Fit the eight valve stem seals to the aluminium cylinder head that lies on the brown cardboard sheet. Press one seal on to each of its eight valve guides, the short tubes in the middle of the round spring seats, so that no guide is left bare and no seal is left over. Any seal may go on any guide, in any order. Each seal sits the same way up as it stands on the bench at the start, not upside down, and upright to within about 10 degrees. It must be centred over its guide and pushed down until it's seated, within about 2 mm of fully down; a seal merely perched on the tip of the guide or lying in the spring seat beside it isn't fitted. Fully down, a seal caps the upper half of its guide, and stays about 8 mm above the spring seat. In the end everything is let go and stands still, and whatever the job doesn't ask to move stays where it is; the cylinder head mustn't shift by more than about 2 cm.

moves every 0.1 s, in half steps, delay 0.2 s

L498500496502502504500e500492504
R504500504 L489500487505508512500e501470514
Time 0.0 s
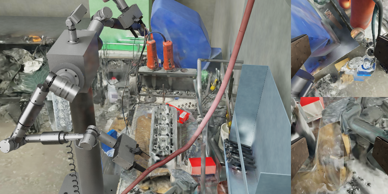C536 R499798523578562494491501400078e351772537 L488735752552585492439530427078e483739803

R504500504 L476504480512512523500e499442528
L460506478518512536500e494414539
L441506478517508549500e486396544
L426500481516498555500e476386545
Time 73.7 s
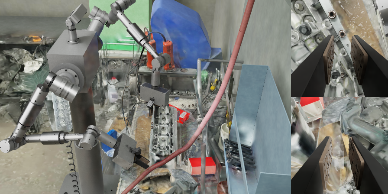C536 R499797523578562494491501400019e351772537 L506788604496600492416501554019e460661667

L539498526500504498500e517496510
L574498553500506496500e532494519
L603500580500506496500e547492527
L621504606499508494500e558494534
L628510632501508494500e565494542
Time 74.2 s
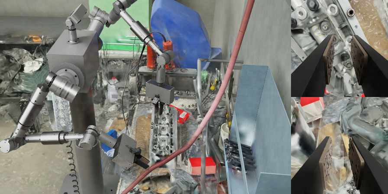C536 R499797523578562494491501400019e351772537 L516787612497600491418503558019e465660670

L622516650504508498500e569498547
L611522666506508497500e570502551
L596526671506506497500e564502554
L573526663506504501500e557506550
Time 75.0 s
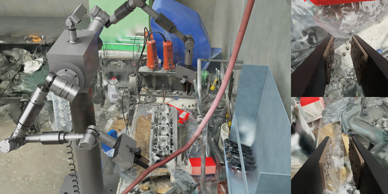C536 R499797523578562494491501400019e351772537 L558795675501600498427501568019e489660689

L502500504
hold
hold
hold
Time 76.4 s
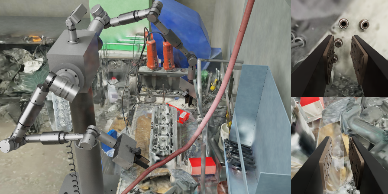C536 R499797523578562494491501400019e351772537 L564829690498600500439499579019e506684697

hold
L500502500
L502504500
L502504500
L500506500
L500506500
L502504500
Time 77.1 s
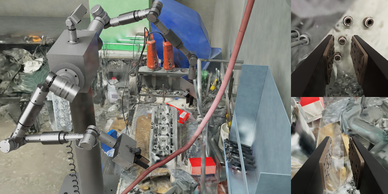C536 R499797523578562494491501400019e351772537 L566828689499600500440500580019e506684697

L502504500
L500506500
L500506500
L502504500
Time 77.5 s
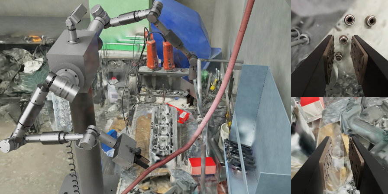C536 R499797523578562494491501400019e351772537 L566829689499600500440500580019e506685698

hold
hold
hold
hold
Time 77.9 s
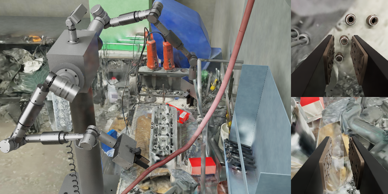C536 R499797523578562494491501400019e351772537 L566830689499600500440500580019e506686698

L498500500
L498498502
L498502504
L494508503
L498512500
L502514496
L500512498
L500508500
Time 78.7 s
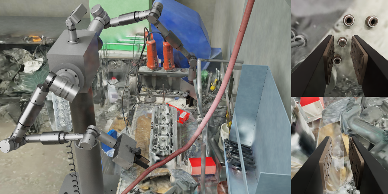C536 R499797523578562494491501400019e351772537 L566831690499600500440500580019e507687698

L500506500
L498504500
L498502500500500500488
L500500500500500500488
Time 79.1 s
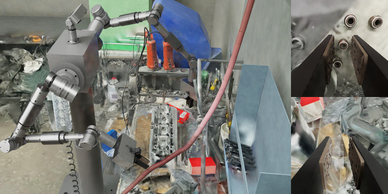C536 R499797523578562494491501400019e351772537 L566833689499600500440500580019e507688698

hold
hold
hold
L500492502500500500504
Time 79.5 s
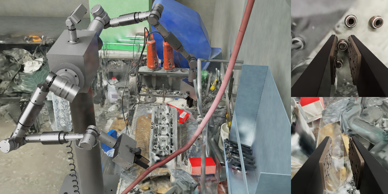C536 R499797523578562494491501400019e351772537 L566833689499600500440500580012e507688698

L501486506
L502482504
L500480502
L502476500
L502474500
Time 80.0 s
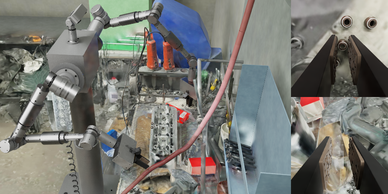C536 R499797523578562494491501400019e351772537 L565832690499600500439500580012e507687698

L502486500
hold
hold
hold
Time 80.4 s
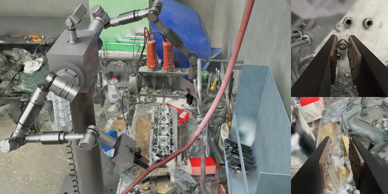C536 R499797523578562494491501400019e351772537 L566828689499600499440500580012e506683698

L495480486500502500500e491482491
L479434450500510500500e467446471
L459386418498518498500e439410454
L448364407498522498500e419394450
L448374421500520498500e417408458
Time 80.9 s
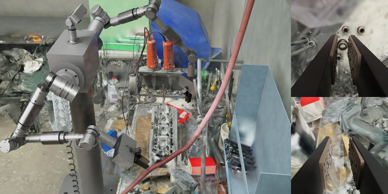C536 R499797523578562494491501400019e351772537 L562818684499600500443500582012e501676695

L463416453502514498500e439440472
L486466481502506498500e475476488
L498494496
hold
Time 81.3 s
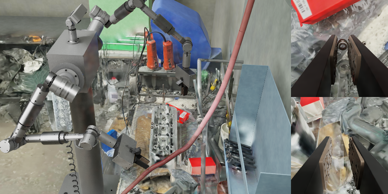C536 R499797523578562494491501400019e351772537 L554797669500600499454501589012e487660687

hold
hold
L481488456498502500500e485494487
L427460353494512499500e435482454
L350442268496522500500e381478422
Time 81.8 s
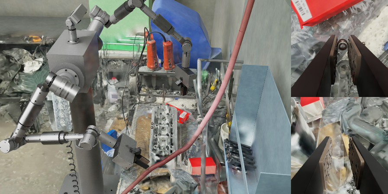C536 R499797523578562494491501400019e351772537 L553796669500600499455501589012e487659687

L296442255500524500500e353484414
L290468314504522500500e358494430
L353490396506514499500e403502458
L444496465502506498500e462502486
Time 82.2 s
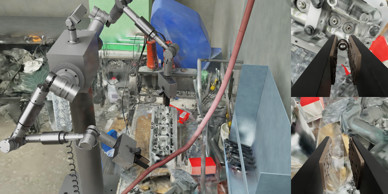C536 R499797523578562494491501400019e351772537 L518786623499600497466502594012e464656672

L492500497
hold
hold
hold
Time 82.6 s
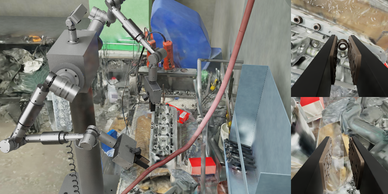C536 R499797523578562494491501400019e351772537 L505786615499600499471501596012e453656667

L502508498
L502516498
L502522500
L504528502
L502518502
L498516500
